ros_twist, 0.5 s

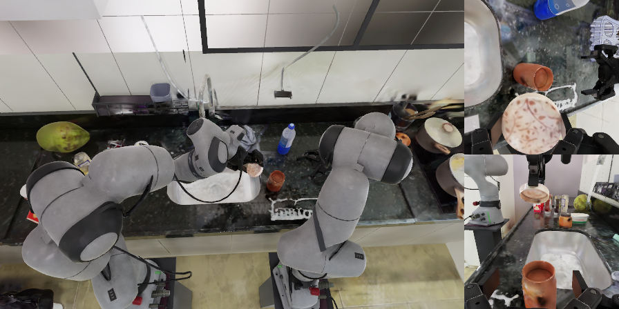R 386 -354 171, -5 97 -23, 100 5 0, 88. L 358 -153 245, 1 -60 -80, -2 -80 60, 71. Camera -146 -29 1158, 53 -4 -85, -5 -100 1

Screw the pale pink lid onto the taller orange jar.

right_twist: {linear: {x: 0.000, y: 0.017, z: -0.118}, angular: {x: -0.05, y: 0.00, z: 0.01}}
right_gripper: {position: 0.088}
left_twist: {linear: {x: -0.025, y: -0.074, z: -0.029}, angular: {x: 0.38, y: 0.00, z: 0.00}}
left_gripper: {position: 0.031}
